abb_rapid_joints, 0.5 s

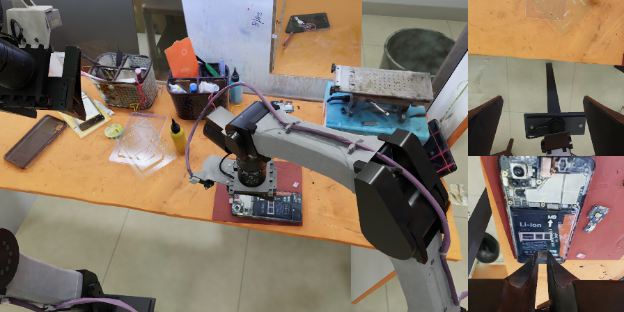R joints 51 125 102 -68 1 -38, 263 -21 50, 1 -1 -100, 100 -1 1, 8. L joints 10 85 111 -88 6 10, 271 348 306, 47 -2 -88, -3 -100 1, 87. Camera -76 -2 712, 55 8 -83, 8 -100 -4
T_ROB_R: MoveAbsJ [51.3,124.8,102.5,-67.9,0.7,-38.2], vmax, fine, tool0;
T_ROB_R: g_MoveTo 8.4;
T_ROB_L: MoveAbsJ [10.3,85.2,110.8,-88.1,6.3,10.1], vmax, fine, tool0;
T_ROB_L: g_MoveTo 87.0;

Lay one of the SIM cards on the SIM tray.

T_ROB_R: MoveAbsJ [51.9,124.8,99.5,-65.4,0.6,-37.5], vmax, fine, tool0;
T_ROB_R: g_MoveTo 4.3;
